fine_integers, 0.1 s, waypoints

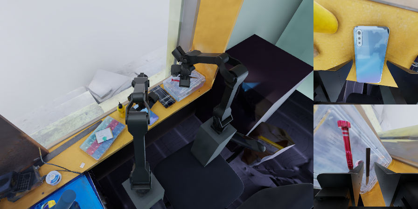R 354 -312 74, 30 -32 -90, 64 -63 44, 25. L 313 21 22, 0 -2 -100, 17 -99 2, 86. Camera -184 313 903, 46 -35 -82, -60 -80 0
35424,-31185,7359,24959,10444,2111,2487,31331,2095,2181,31146,2620,-58,8559

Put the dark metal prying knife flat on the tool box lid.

35037,-30878,8333,25038,10518,2094,2422,31334,2056,3723,31155,2643,-37,8600
